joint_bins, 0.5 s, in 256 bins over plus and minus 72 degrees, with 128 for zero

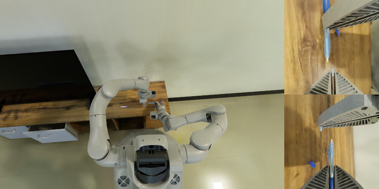R joints 20 -52 -114 -142 47 -72 -54, 499 -89 48, 81 17 -56, 56 0 83, 7. L joints -54 7 126 -82 -68 51 -37, 500 15 29, 1 0 -100, -100 1 -1, 5. Camera -138 27 1264, 52 0 -86, -4 -100 -2

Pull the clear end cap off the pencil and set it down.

128 128 128 128 128 128 128 3 130 129 128 127 128 128 131 2
